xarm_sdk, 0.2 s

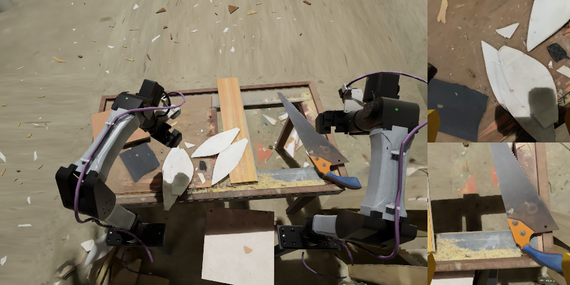R 280 -349 302, 47 2 -88, 3 -100 -1, 93. L 309 203 192, 22 -16 -96, -55 -83 1, 93. Camera -133 11 922, 49 2 -87, 2 -100 -1
right.set_servo_cartesian([280.4, -349.3, 301.7, -179.4, -28.4, 1.2])
right.set_gripper_position(850)
left.set_servo_cartesian([308.6, 203.5, 192.4, 179.3, -15.9, -33.2])
left.set_gripper_position(850)

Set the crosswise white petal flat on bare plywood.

left.set_servo_cartesian([329.6, 127.7, 142.6, 177.1, -12.6, -50.6])
